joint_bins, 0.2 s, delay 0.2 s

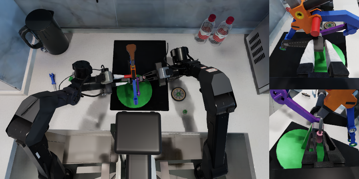R joints 13 120 -88 18 72 -85, 394 -73 169, -10 98 -19, 92 16 35, 10. L joints -26 103 -60 -26 -46 42, 370 25 207, 20 -93 -30, -97 -14 -21, 15. Camera 74 -20 929, 32 0 -95, -4 -100 -1

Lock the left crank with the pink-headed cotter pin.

128 127 129 128 127 133 0 128 128 128 128 128 128 0
